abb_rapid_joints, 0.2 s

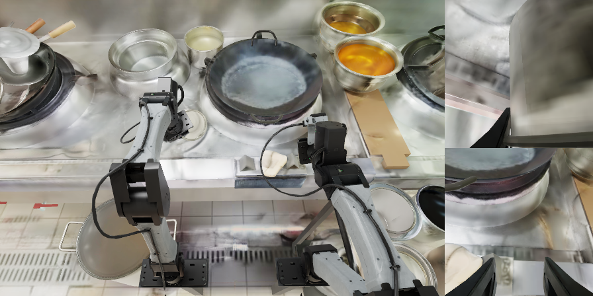R joints 4 58 52 -30 11 -8, 325 -216 237, 81 -13 -58, 0 -97 22, 43. L joints 0 104 96 -64 4 -29, 410 196 170, 31 -7 -95, 43 -88 21, 12. Camera -111 40 859, 56 2 -83, -1 -100 -3
T_ROB_R: MoveAbsJ [4.4,58.1,51.9,-29.8,11.1,-7.8], vmax, fine, tool0;
T_ROB_R: g_MoveTo 43.1;
T_ROB_L: MoveAbsJ [-0.1,104.1,95.8,-63.9,4.0,-28.6], vmax, fine, tool0;
T_ROB_L: g_MoveTo 11.8;

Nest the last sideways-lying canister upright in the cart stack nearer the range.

T_ROB_R: MoveAbsJ [12.8,59.1,51.0,-25.5,19.1,-2.6], vmax, fine, tool0;
T_ROB_R: g_MoveTo 44.3;
T_ROB_L: MoveAbsJ [-2.9,99.4,93.5,-65.5,7.8,-34.4], vmax, fine, tool0;
T_ROB_L: g_MoveTo 0.0;
